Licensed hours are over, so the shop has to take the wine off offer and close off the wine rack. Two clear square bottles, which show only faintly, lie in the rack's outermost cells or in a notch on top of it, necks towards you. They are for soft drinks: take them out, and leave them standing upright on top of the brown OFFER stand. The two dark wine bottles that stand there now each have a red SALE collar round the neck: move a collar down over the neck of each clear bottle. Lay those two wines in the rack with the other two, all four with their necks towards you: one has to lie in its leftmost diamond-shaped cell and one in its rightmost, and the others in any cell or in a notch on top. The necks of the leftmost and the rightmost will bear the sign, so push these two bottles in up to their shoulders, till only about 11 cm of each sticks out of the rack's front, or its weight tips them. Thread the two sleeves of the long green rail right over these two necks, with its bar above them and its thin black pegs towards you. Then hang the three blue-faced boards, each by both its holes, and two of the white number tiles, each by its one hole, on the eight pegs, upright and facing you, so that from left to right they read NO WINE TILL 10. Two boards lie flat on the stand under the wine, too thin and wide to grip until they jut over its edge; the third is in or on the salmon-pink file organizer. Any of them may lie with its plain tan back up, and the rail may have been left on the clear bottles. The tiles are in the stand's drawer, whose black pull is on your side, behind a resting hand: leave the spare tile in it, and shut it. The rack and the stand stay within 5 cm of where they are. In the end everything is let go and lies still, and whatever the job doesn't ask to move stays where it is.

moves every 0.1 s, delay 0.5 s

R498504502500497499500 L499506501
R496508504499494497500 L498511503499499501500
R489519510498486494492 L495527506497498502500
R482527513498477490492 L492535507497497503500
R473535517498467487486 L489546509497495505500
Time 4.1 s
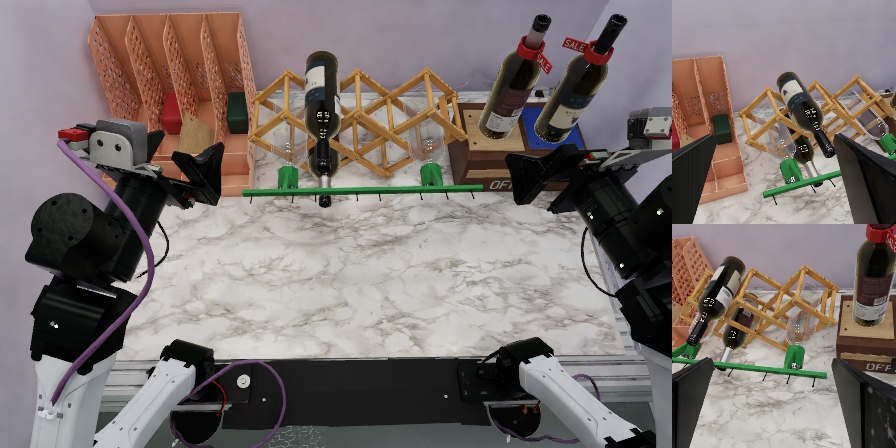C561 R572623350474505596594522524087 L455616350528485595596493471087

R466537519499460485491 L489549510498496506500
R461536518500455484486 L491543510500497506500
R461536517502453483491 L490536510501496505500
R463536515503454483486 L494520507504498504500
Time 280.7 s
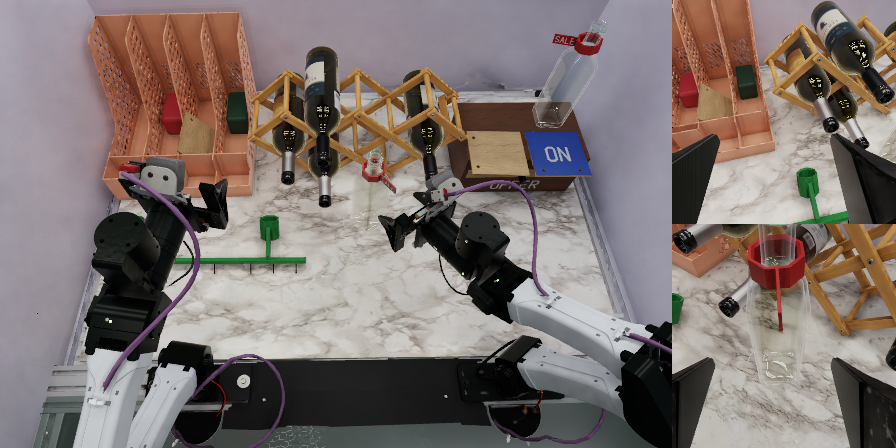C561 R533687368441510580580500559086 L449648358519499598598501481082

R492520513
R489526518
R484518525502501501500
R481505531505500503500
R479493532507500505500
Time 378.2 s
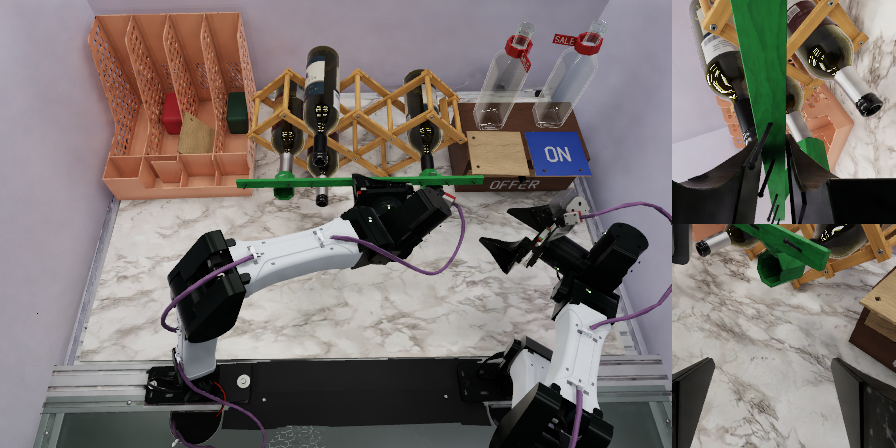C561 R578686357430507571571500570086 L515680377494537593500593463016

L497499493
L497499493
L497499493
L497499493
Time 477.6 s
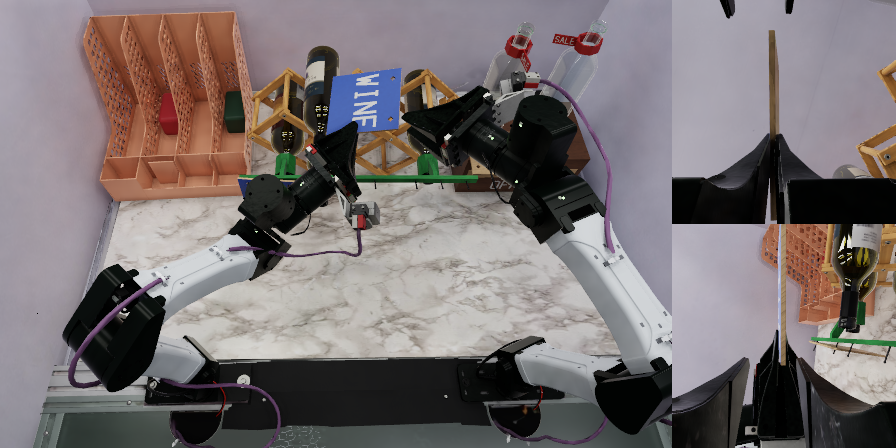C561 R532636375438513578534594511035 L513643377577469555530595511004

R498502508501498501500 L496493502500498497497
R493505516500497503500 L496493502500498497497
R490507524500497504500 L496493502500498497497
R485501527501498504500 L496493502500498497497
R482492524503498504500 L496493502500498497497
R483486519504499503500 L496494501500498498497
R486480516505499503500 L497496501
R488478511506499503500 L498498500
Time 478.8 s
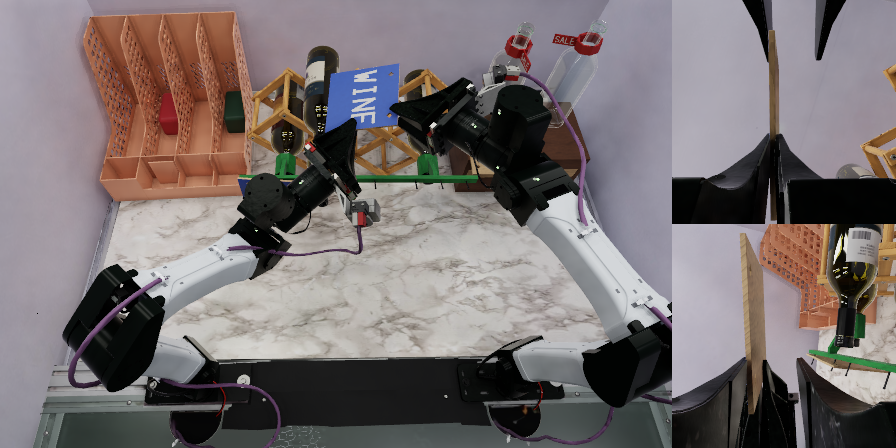C561 R527639385437513577531595510035 L513642377576467556532594512004

R496501502500500500500
R496502502500500500465
R496502502499499500465
R496502502500499500479
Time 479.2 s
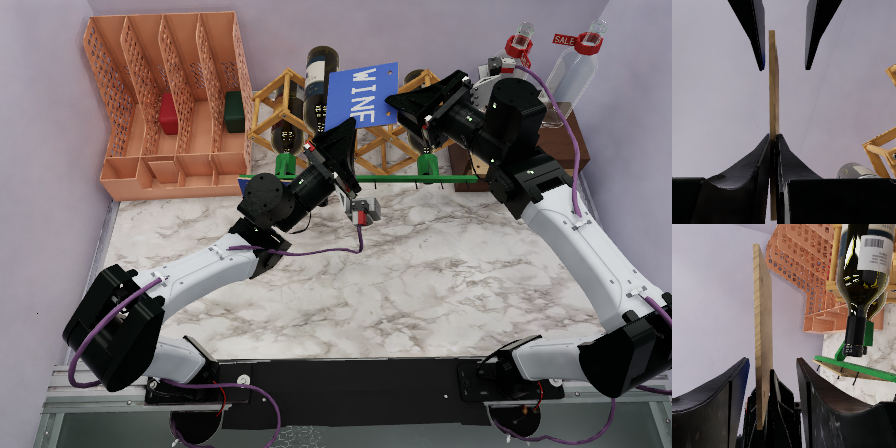C561 R526638387437511577530595511035 L512641378576467557532594513004

R497505502 L499497498
R497504502 L499497498
R497505502 L499497499
R497505502 L498497499
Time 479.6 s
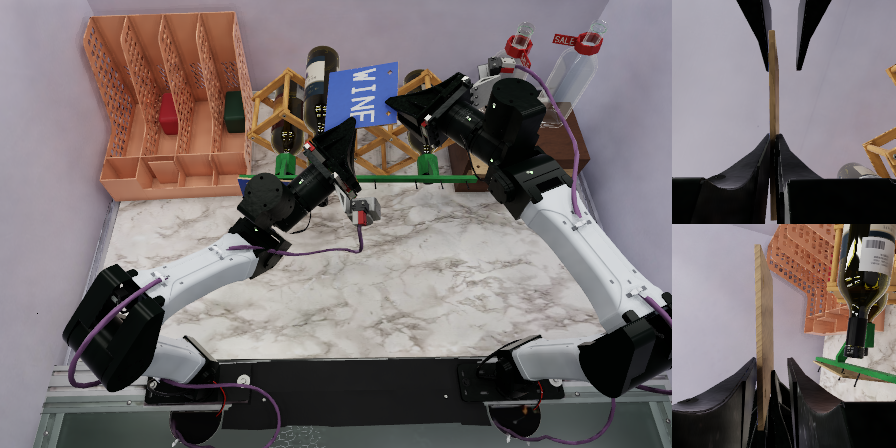C561 R526637387437510577529595512004 L513642378576468557531594512004

R497504502 L498497499
R497505502 L499497498
R497505502 L499497498
R497504502 L499497498
R497504502 L498497499
R497504502 L498497499
R497505502 L498497499
R497505502 L499498498
R497504502 L499498498
R497505502 L499498498
R497505502 L499498499
R497504502 L499498499
R497504502 L499498498
R497504502 L499497499
R497505502 L499498499
R497505502 L499498499
R497504502 L499498498
R497504502 L499498498
R497504502 L499498499
R497504502 L498498499
R497504502 L499498499
R497504502 L499497498
R498503501 L499497498
R499502501 L499496497
L499495497
L500495496
L500497497501501499514
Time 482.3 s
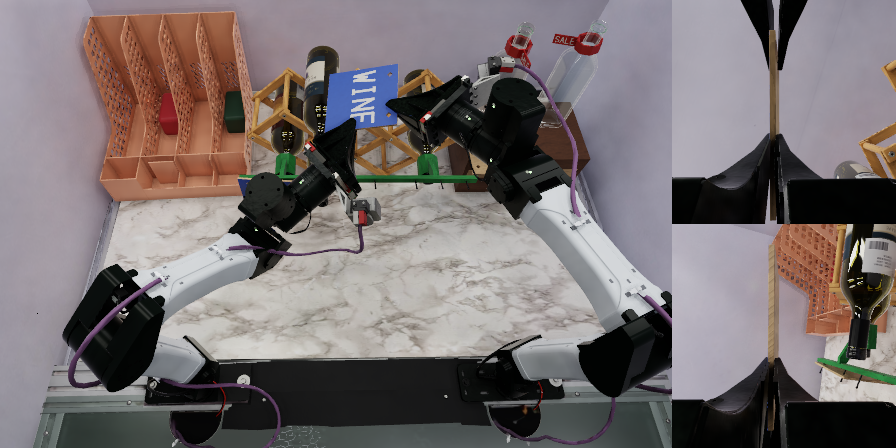C561 R526638387437510577530595512004 L513643378576469558531595511004

L500499498501501499508
L500499498501501499518
R500497497 L501501498500501500509
R501498497 L501501498500501500508
R501497497 L502503499
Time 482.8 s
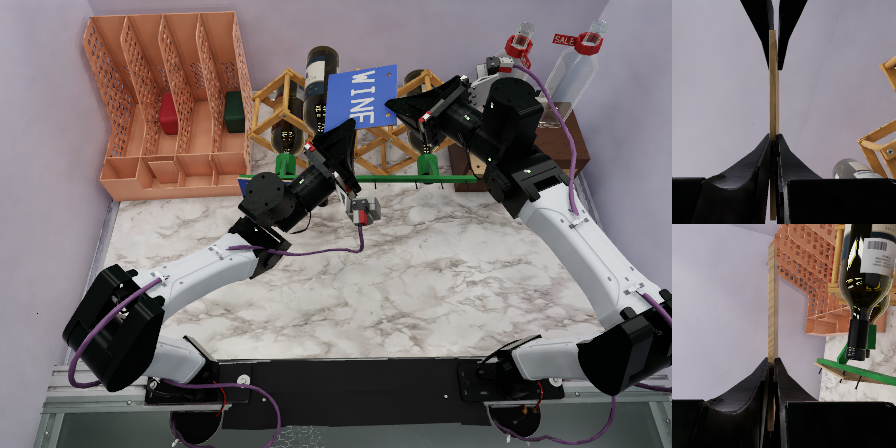C561 R526638387437510577530595512004 L512643378575469558530595511004

R501496498 L502504499
R501496498 L502504499
R501496498 L502504499
R501496498 L502504499500501501511
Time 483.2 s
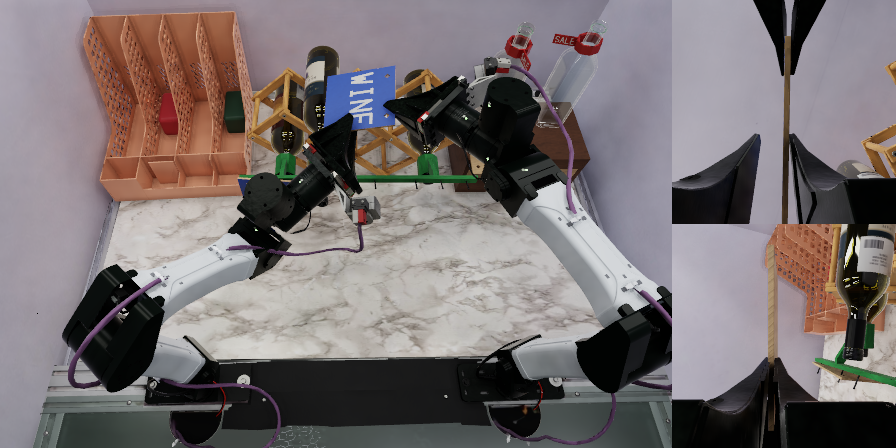C561 R525639388437511577530595511004 L512642378575467558532594512022

R501496497 L502503499500501501511
R501496498 L502504499500501501508
R501495498 L502505499
R501495498 L502505499
R501495498 L502506500
R501494498 L487512487500502501500
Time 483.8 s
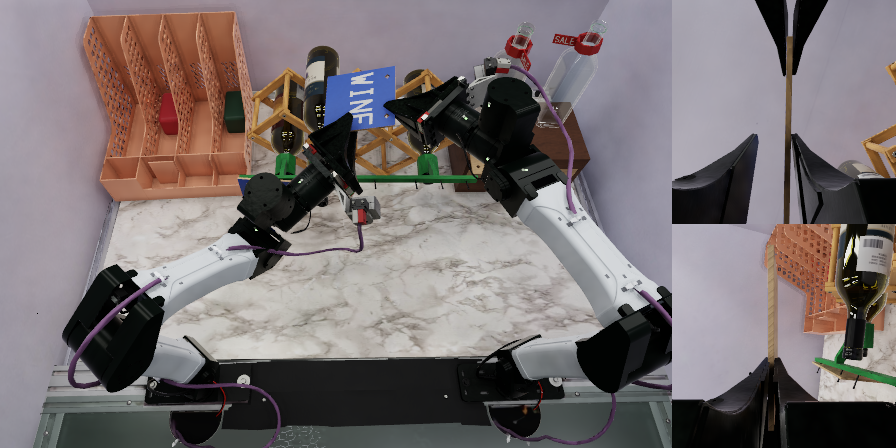C561 R525640388437512577530595510004 L512641378575467557533594512033

R501494498 L473517474
R501494498 L467524469498502500500
R501494498 L469525473495500498500
R501495498 L479532476487499490510
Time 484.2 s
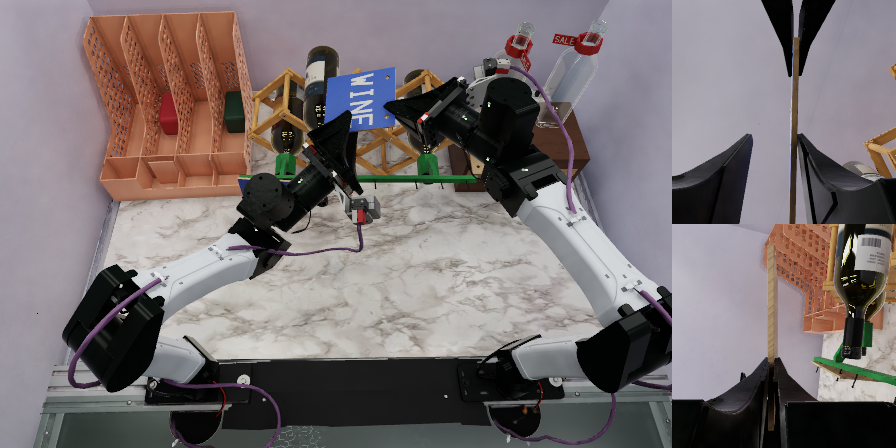C561 R525640388437512577530595510004 L512641378575466557533594513033

R501495498 L487546478477498484510
R501495496504498498497 L491555476470496477516
R500494493506495496497 L490553475467495472509
R498499486512488490497 L483549477466491470514
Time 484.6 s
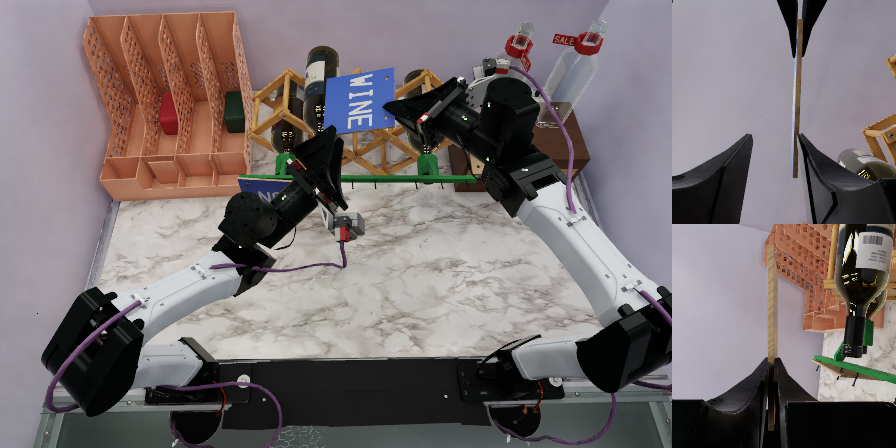C561 R525640388436512576530595510004 L503641369573462557536592514033

R497504480516481485497 L478549480466489469508
R496509474520475480497 L477549479465488468514
R497513471521471477497 L477552479465488468509
R497516469522469475497 L477554478465488469514
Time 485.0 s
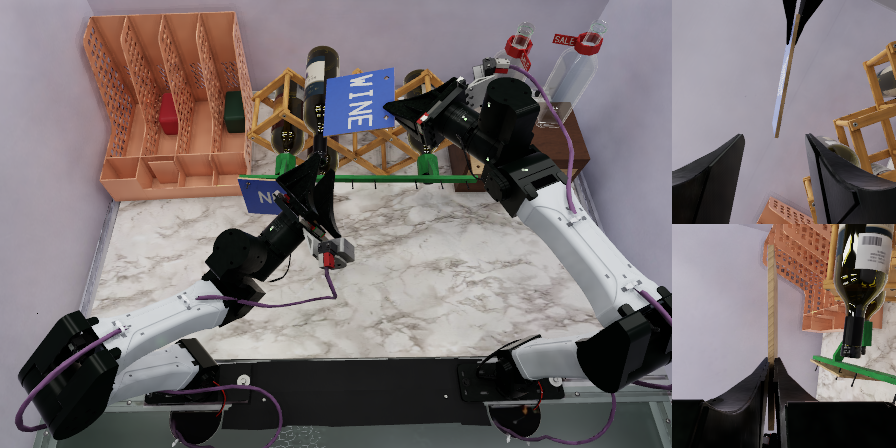C561 R525640387436512576532594512004 L501651358567461563553585495051

R496516467523468474497 L476553478465487470509
R495515468524467474497 L477551477467488471513
R495519469523467474497 L478550477468488473508
R493525470522467474497 L480547481473489478509
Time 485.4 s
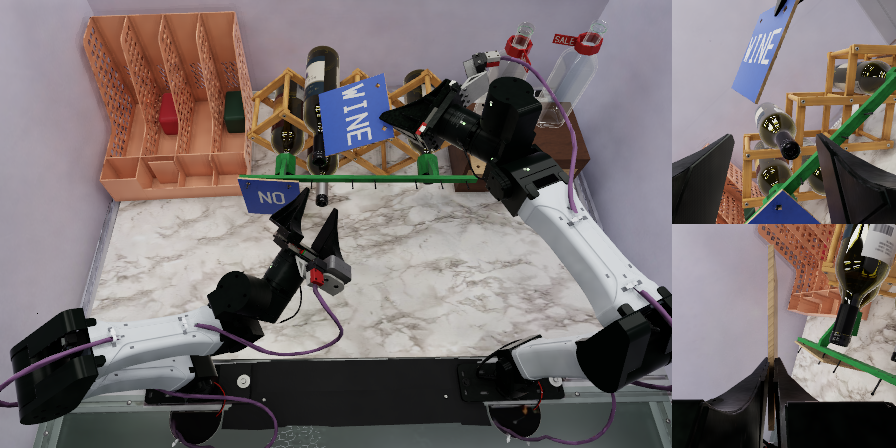C561 R523643382424513564542585532004 L498660348552464578577559476067

R492530469521467473497 L483543485477490484505
R488535468520467473497 L486534492485492492500
R486537466520467473497 L490528495490495498500
R482543468520468473497 L495525498495497505500
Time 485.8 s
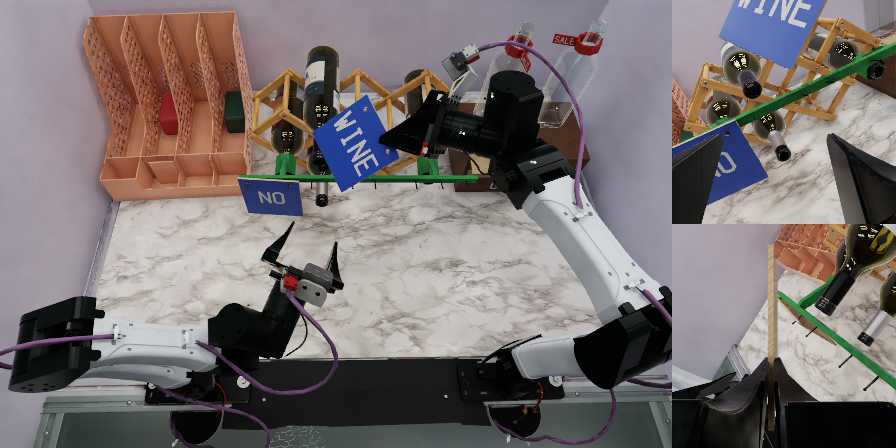C561 R522646374412522543546564561004 L494670339536476590592521468081

R479548470520469473497 L499524499498499510500
R474555475521471473497 L502523499500500513500
R471559480522472473497 L503522499501501514500
R478549495519479478497 L503522499502502514500
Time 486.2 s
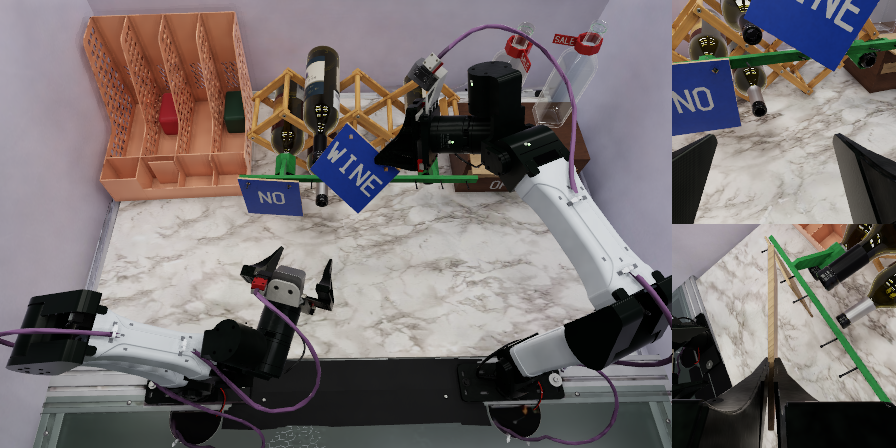C561 R518654367410538523537537585004 L489675335525487596596493474086

R486535509516485483497 L504521499502502514500
R497517521511492490497 L504521499502502514500
R502504526507497495497 L504519499502502514500
R505499518503499497497 L504519499502502513500
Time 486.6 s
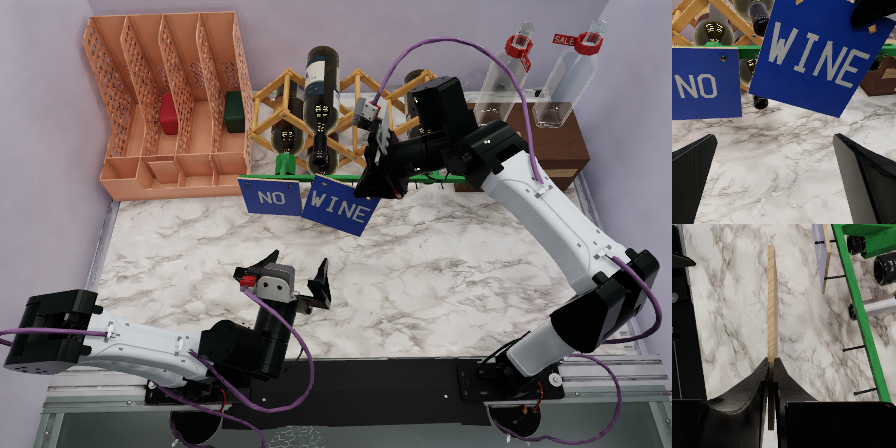C561 R507669357418557504513513598004 L488676335522489597597488477086

R507500512 L503518499502502513500
R507501505 L504518499502502513500
R506502502 L503519499502502514500
R505501502 L503519499502502514500
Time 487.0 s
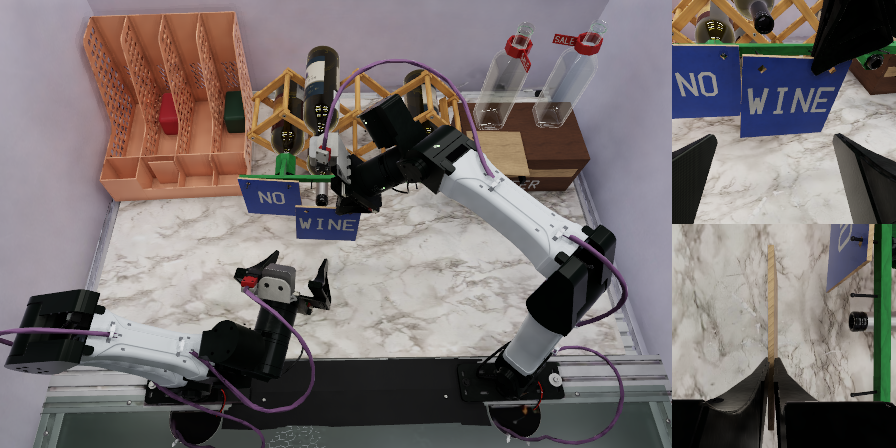C561 R502678360426567500499499600004 L488676335522489597597489477086

R505501502 L504519499502502514500
R505501502 L503519499502502514500
R504501502 L503519499502502514500
R504501502 L503519499502502514500
